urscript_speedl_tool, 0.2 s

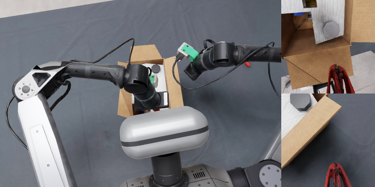R 178 1063 513, -32 92 25, 63 1 78, 0. L 54 1015 341, 29 96 -5, 96 -29 0, 0. Camera 1287, 0 93 37, 100 0 0

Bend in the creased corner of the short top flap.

speedl(in_tool([0.025, -0.021, 0.015, -0.04, -0.02, 0.03]), a=5) # right
rq_move(255) # right
speedl(in_tool([-0.063, -0.020, -0.012, -0.05, 0.13, 1.54]), a=5) # left
rq_move(255) # left
